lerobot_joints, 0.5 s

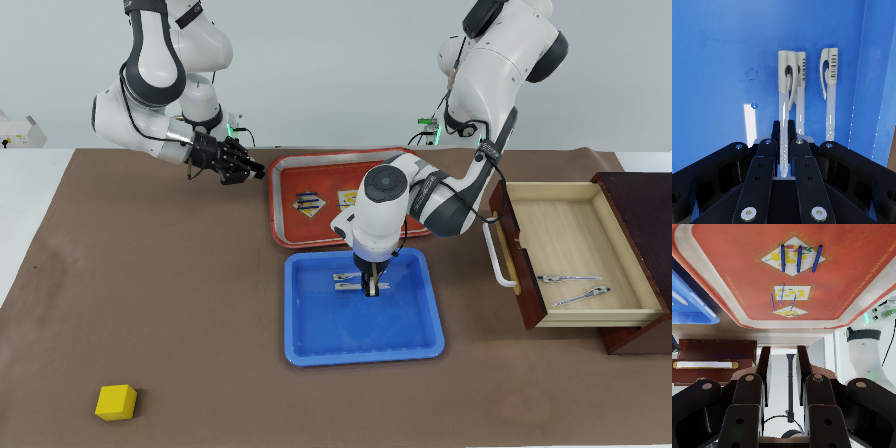R joints 4 -17 -1 -150 63 111 52, 373 -188 158, -8 83 -56, -100 -10 0, 20. L joints -7 39 -36 -87 24 119 45, 611 57 37, 0 -1 -100, -100 -3 0, 9. Camera 1049 -38 875, -59 3 -81, 2 100 2
{"right_j1.pos": 4.3, "right_j2.pos": -17.5, "right_j3.pos": -1.2, "right_j4.pos": -149.8, "right_j5.pos": 63.0, "right_j6.pos": 111.2, "right_j7.pos": 51.6, "right_grip.pos": 23, "left_j1.pos": -6.6, "left_j2.pos": 38.9, "left_j3.pos": -35.7, "left_j4.pos": -86.5, "left_j5.pos": 24.1, "left_j6.pos": 118.9, "left_j7.pos": 44.7, "left_grip.pos": 10}

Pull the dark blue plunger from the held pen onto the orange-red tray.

{"right_j1.pos": 4.3, "right_j2.pos": -17.5, "right_j3.pos": -1.2, "right_j4.pos": -149.8, "right_j5.pos": 63.0, "right_j6.pos": 111.2, "right_j7.pos": 51.6, "right_grip.pos": 23, "left_j1.pos": -8.0, "left_j2.pos": 41.7, "left_j3.pos": -34.7, "left_j4.pos": -84.2, "left_j5.pos": 25.8, "left_j6.pos": 118.8, "left_j7.pos": 43.3, "left_grip.pos": 1}
